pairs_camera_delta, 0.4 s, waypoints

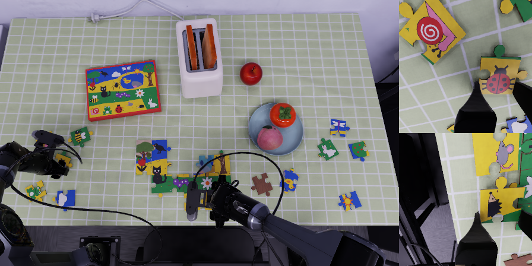R 59 207 794, 1 26 97, 8 -96 26, 55. L -457 111 836, 0 25 97, 96 28 -7, 49. Camera 848, 0 -25 -97

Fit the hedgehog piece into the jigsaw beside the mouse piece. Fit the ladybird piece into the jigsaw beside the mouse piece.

R: position x=-11 y=-1 z=+7 rotation rx=+0.8 ry=-1.6 rz=-2.7 grip=-6 | L: position x=+1 y=+1 z=+0 rotation rx=+0.2 ry=+0.1 rz=+0.3 grip=-7
